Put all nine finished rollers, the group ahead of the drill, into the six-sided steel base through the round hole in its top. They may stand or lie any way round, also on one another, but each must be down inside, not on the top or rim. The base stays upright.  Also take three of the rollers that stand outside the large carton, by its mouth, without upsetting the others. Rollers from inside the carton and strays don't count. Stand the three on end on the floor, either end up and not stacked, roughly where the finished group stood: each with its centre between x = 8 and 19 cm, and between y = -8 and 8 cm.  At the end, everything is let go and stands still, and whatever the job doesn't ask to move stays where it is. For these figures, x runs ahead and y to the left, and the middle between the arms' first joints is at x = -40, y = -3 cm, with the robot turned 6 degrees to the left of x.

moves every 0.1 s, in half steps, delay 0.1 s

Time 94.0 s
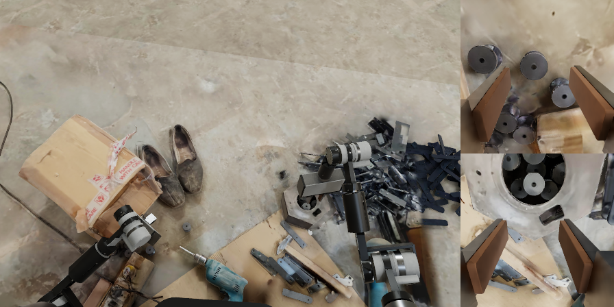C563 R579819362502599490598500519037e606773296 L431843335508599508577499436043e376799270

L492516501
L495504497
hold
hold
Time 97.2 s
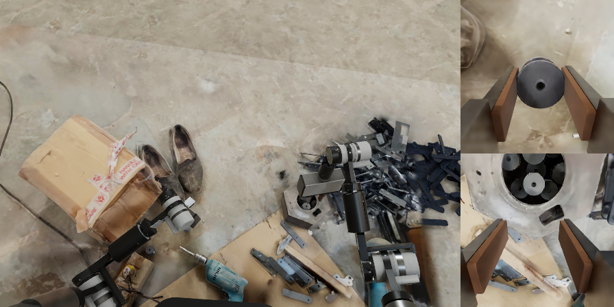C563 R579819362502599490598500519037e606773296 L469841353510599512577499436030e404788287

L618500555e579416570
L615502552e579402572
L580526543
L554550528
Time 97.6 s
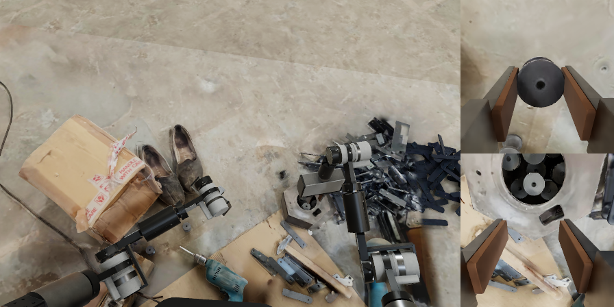C563 R579819362502599490598500519037e606773296 L493843365511599512577499436030e422772299

L525552513
L505544503
L498534501
L498522501
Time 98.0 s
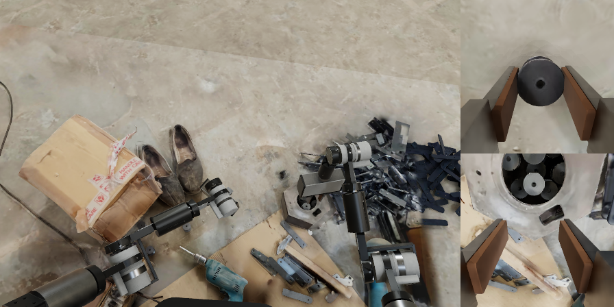C563 R579819362502599490598500519037e606773296 L499854367511599512577499436030e430764302

L500510500
hold
hold
hold
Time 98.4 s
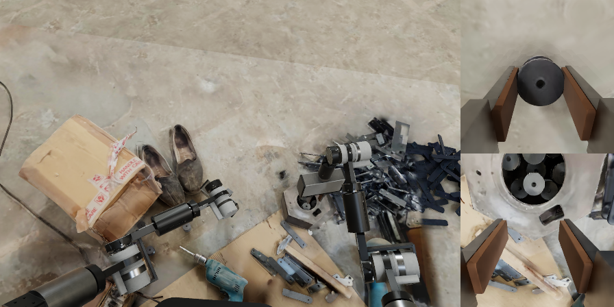C563 R579819362502599490598500519037e606773296 L499856367510599512577499436030e430763303

L500500500501500502514
L500500500501500502514
L501498502500500500505
hold
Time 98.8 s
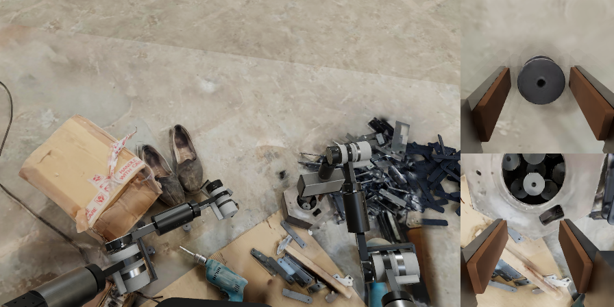C563 R579819362502599490598500519037e606773296 L499856367510599512577500436043e430762303

hold
hold
L500482500
L500464500
L490446495
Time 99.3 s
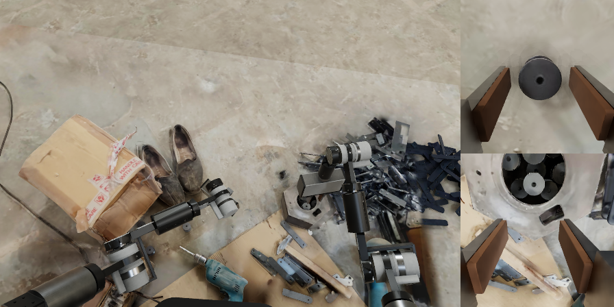C563 R579819362502599490598500519037e606773296 L499853367510599512577500436043e429763304

L481432487
L451460468500496500500
L425488452500490500500
L408504440499490498500e408588447
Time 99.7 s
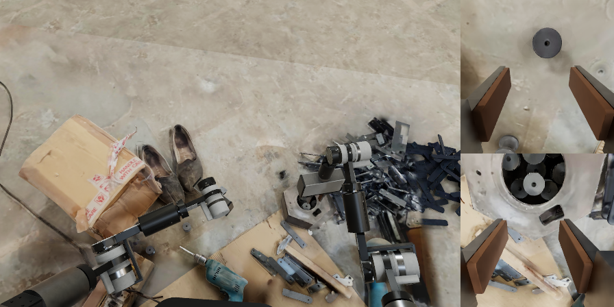C563 R579819362502599490598500519037e606773296 L491842362509599512579500438043e417771302

L397510433499490498500e409588431
L396514430500488500500
L396514430500490500500
L396512430500490500500
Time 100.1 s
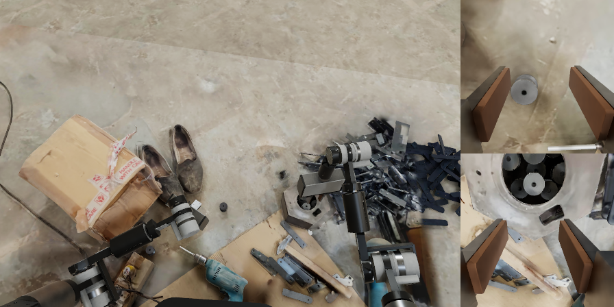C563 R579819362502599490598500519037e606773296 L469843348509599513584500445043e396788290

L397512432500490500500e427552415
L397512432500490500500e433548407
L398512429498488501500
L414510440498492501500
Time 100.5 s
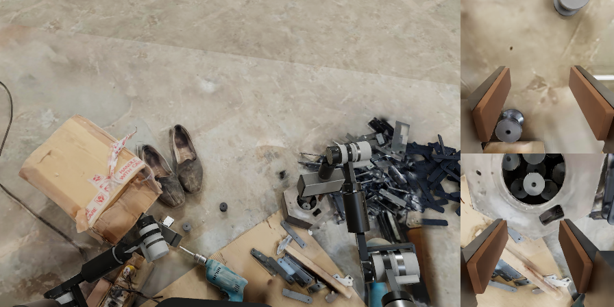C563 R579819362502599490598500519037e606773296 L446845333508599514588500452043e379798273

L429508452500494500500
L449506467e467512452
L470504479500496500500e486508465
L488502489
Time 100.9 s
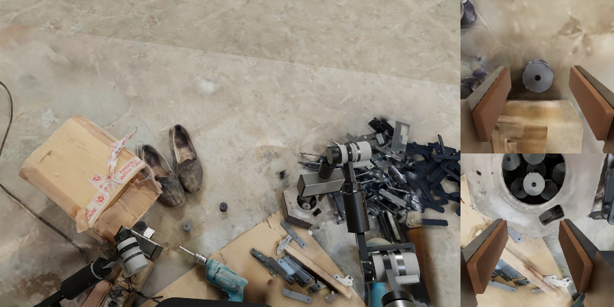C563 R579819362502599490598500519037e606773296 L432846324507599514590500456043e368801262

L497502497
hold
hold
L500512500
L500526500
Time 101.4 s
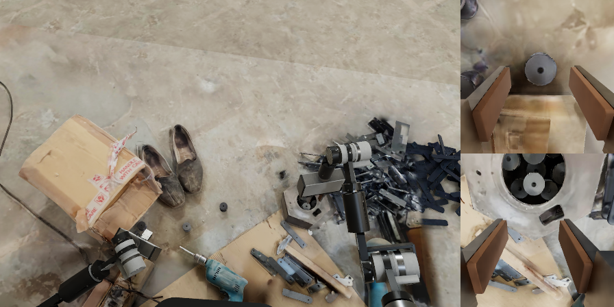C563 R579819362502599490598500519037e606773296 L431847323507599514590500456043e367802260

L499536498
L499542498
L499534498
L499524498498500501500
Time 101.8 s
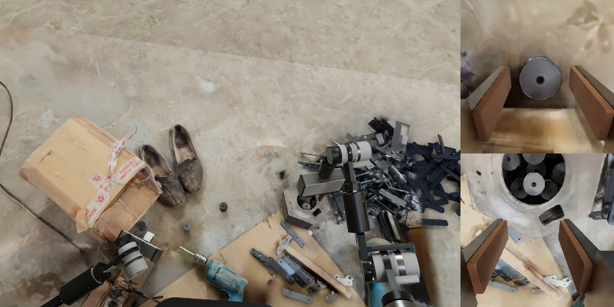C563 R579819362502599490598500519037e606773296 L431855323507599514590500457043e366802258

L500512500
hold
hold
hold
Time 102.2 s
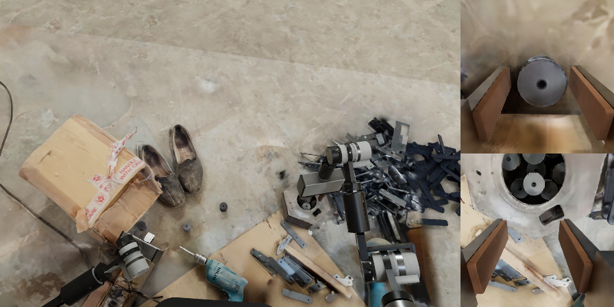C563 R579819362502599490598500519037e606773296 L431857323507599514590500457043e366802257

L500500500500500500479
L500500500500500500479
L500500500500500500492
L500500500500500500492
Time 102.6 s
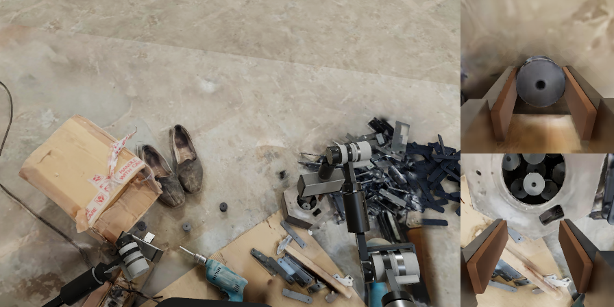C563 R579819362502599490598500519037e606773296 L431857323507599514590500457030e366802258

L500500500500500500492
L500482500
L500462500
L505436503
L508416506
L540438518499506498490
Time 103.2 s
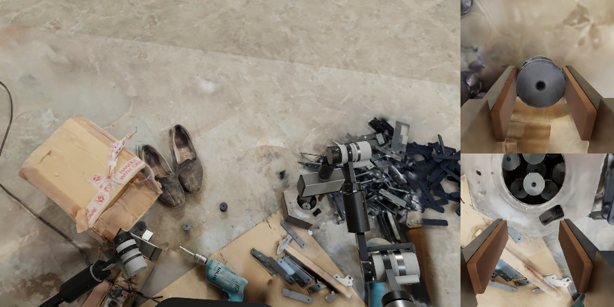C563 R579819362502599490598500519037e606773296 L431846323506599513590500457030e369801261

L568464528499510498490
L593484538502512499490e585492545
L615498548502514499490e602486546
L620500548500514500490
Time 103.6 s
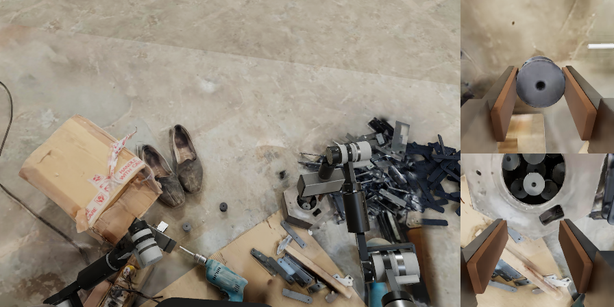C563 R579819362502599490598500519037e606773296 L448840329508599513586500450030e383799271

L619498546500514500490
L619498546500514500490
L618500549500514500490
L618498549500514500490
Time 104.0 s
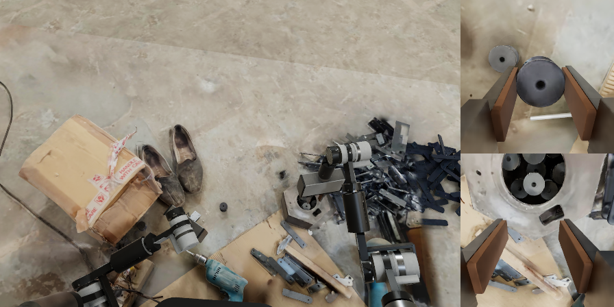C563 R579819362502599490598500519037e606773296 L475841340509599511580499441030e404791283

L619498546500516500490
L612502544502516499490
L605504543502516499490
L575530529500510500490
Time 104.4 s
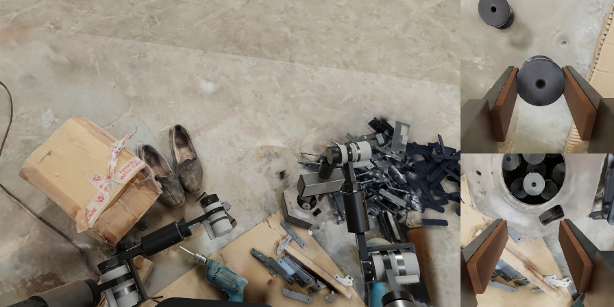C563 R579819362502599490598500519037e606773296 L500842350511599511573499431030e423778293

L546554518e532436544
L518552511
L499540509
L500532500
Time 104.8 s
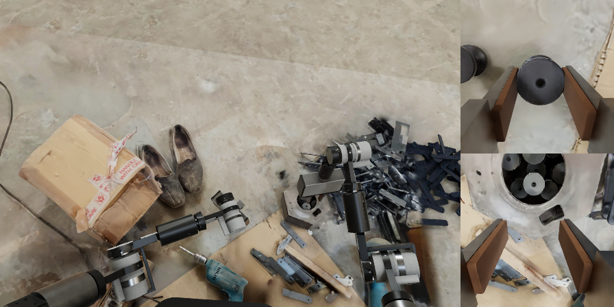C563 R579819362502599490598500519037e606773296 L509852353512599510571499429030e431767300

L498520501
L500510500
hold
hold
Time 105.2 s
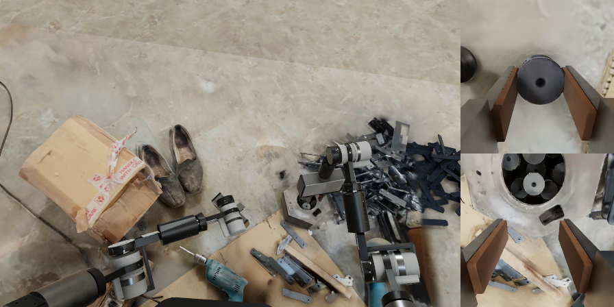C563 R579819362502599490598500519037e606773296 L509856353511599510571499429030e432765301

hold
L500500500500500500514
L500500500500500500513
L500500500500500500505
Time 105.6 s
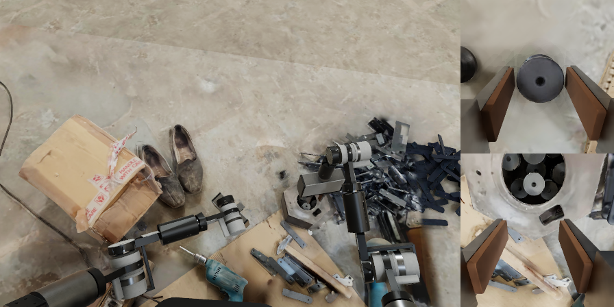C563 R579819362502599490598500519037e606773296 L509856353511599510571499429040e432765301

hold
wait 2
L498480501
L498458501
L487442498
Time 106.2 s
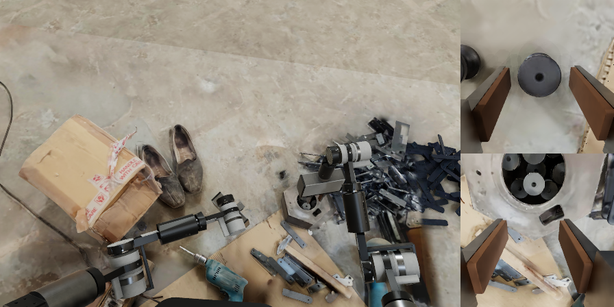C563 R579819362502599490598500519037e606773296 L509853353511599510571499429043e430766301

L473432494e468534488
L434460485498490501500e447562469
L403492469496480501500
L383506468496480501500
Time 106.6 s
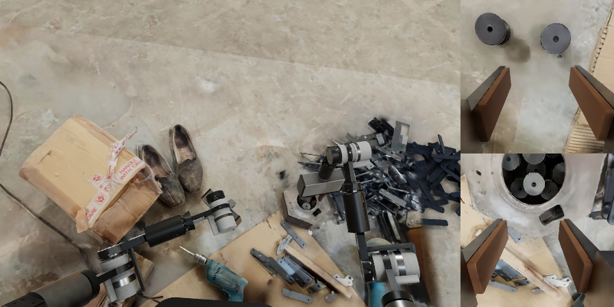C563 R579819362502599490598500519037e606773296 L498842351510599510574499433043e420774298

L375510466496480501500
L372510465496480501500e412566445
L375510466496480501500e421560436
L376512464496480501500
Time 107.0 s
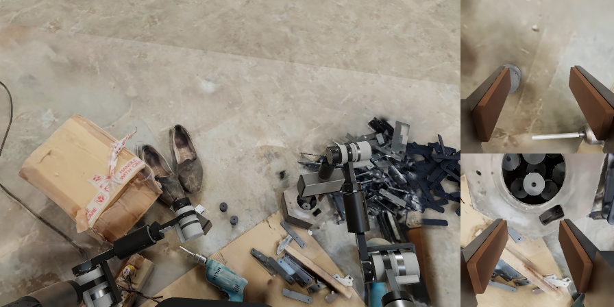C563 R579819362502599490598500519037e606773296 L471843343507599509584499446043e399788290

L374510465497480503500
L372510465497480503500
L372510465496482501500e417528437
L374510465496482501500e423524433
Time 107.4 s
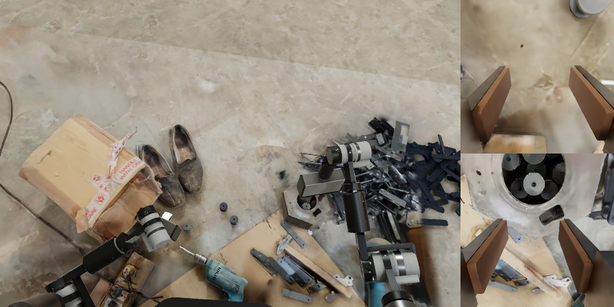C563 R579819362502599490598500519037e606773296 L443845336504600507591499459043e380795278

L376508464496480501500
L390508470497482503500
L409508474499486503500
L437504481498490501500
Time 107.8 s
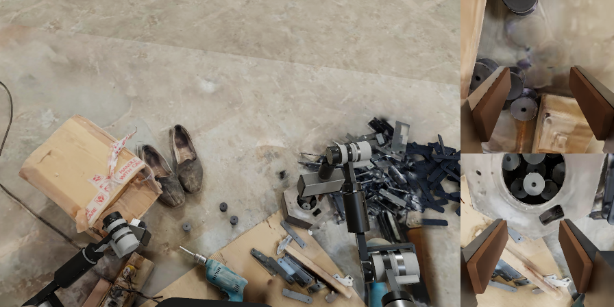C563 R579819362502599490598500519037e606773296 L417846329502600506596499472043e364799266

L460504488498494501500
L481502494
L495500497
hold
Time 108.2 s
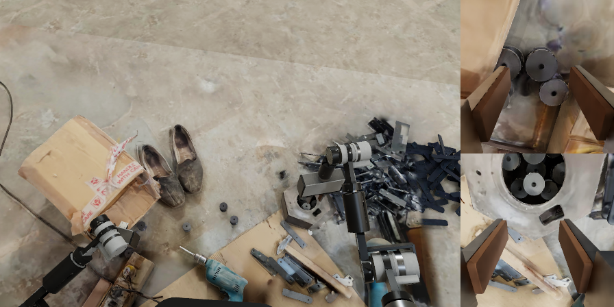C563 R579819362502599490598500519037e606773296 L410847327502600505597500476043e359799262

hold
L500514500
L502526499
L501536497
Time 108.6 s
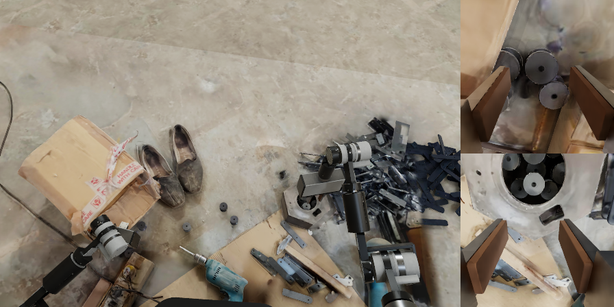C563 R579819362502599490598500519037e606773296 L410848327502600505597499476043e359799262

L502542499
L501534497
L499524498
L500500500
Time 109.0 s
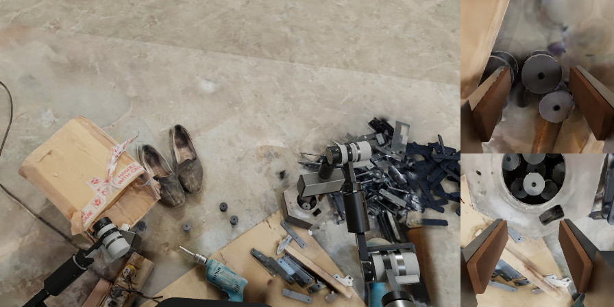C563 R579819362502599490598500519037e606773296 L410853327502600505597499476042e358799260

hold
hold
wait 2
L505482503
L510464505
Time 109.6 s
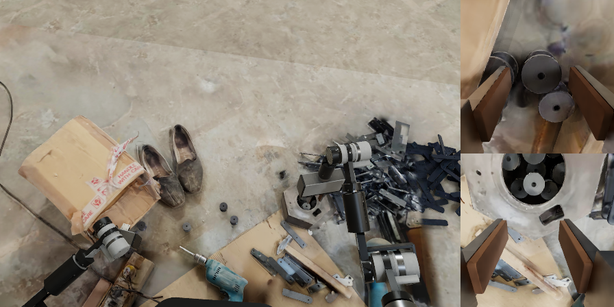C563 R579819362502599490598500519037e606773296 L410852327502600505597500476042e359799261

L519468513504484501500
L527478518506468500500
L537488530506452500500
L544494542509436501500
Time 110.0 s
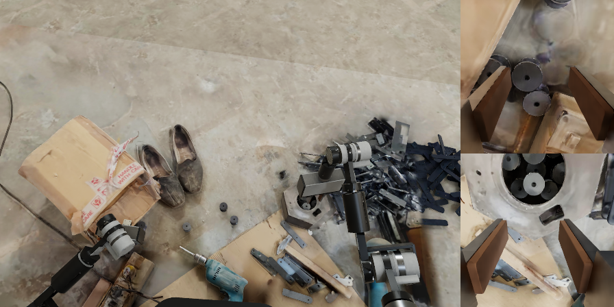C563 R579819362502599490598500519037e606773296 L415846330500600508600501494042e367800263

L534496539511434502500
L520498535510434503500
L514500535509436501500
L510502537511438501500e574498500
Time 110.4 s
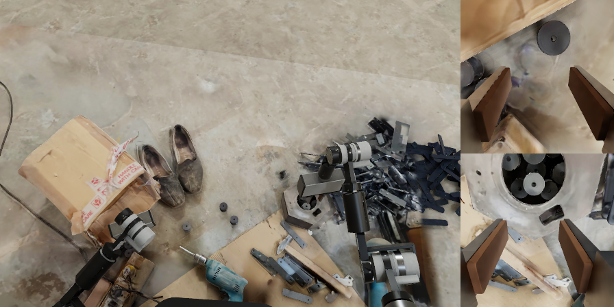C563 R579819362502599490598500519037e606773296 L421846339492599514589501545042e385802263

L506502525507454502500e552496504
L505500515503472501500
L503500508502486499500
hold
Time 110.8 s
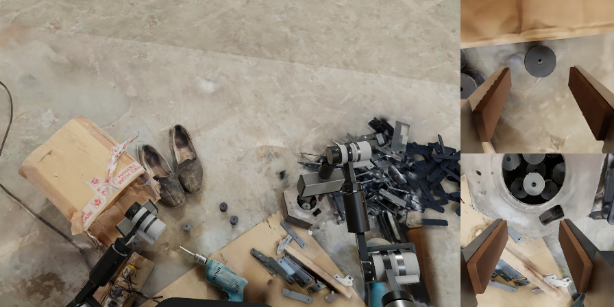C563 R579819362502599490598500519037e606773296 L422846344486598515572499570042e395801264

hold
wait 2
L497514503
L496528506
L493536504
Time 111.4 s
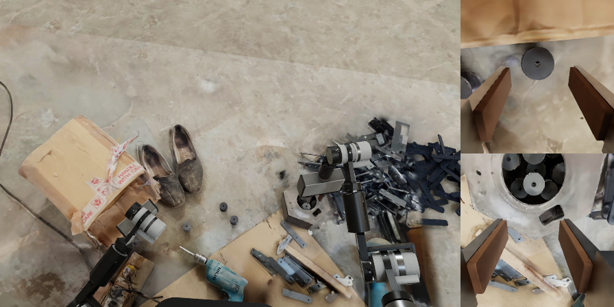C563 R579819362502599490598500519037e606773296 L422848345487598515571499570042e394802264

L493542504
L495536504e479500505
L495528504e479500507
L495514504
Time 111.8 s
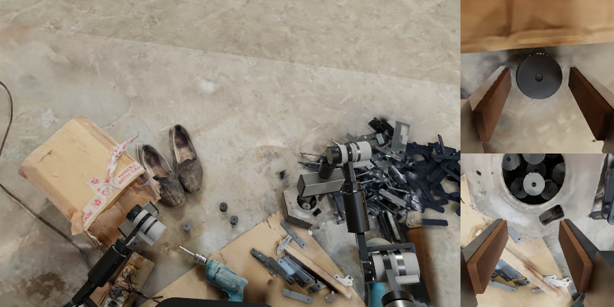C563 R579819362502599490598500519037e606773296 L421856346487598515571499570042e392802263

hold
hold
hold
L500500500500500500479
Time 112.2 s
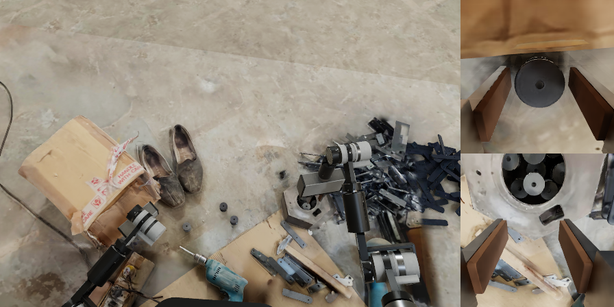C563 R579819362502599490598500519037e606773296 L420857346487598515571499570042e391802264

L500500500500500500479
L500500500500500500492
L500500500500500500492
L500500500500500500492
L509482501
L517466501
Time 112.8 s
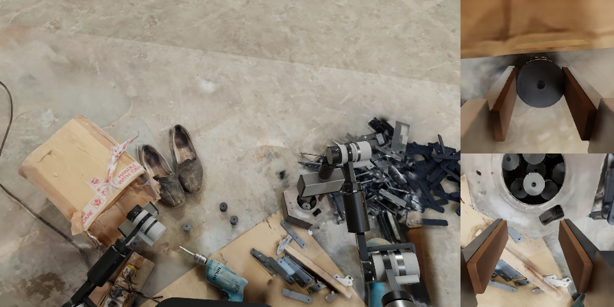C563 R579819362502599490598500519037e606773296 L421856346486598515571499570030e391802264

L531446504
L541430507
L545444508500506500490
L547462507500512500490e505486534
